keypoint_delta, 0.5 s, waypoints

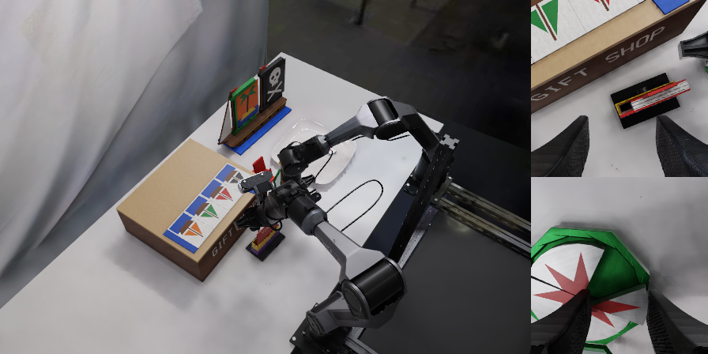R 78 1132 771, 5 100 6, -83 8 -55, 38. L -14 957 612, -25 90 37, 88 6 47, 47. Camera 1158, 0 79 61, 100 0 0

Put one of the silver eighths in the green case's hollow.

R500503501514499507491502494 L500500500496499498504500502
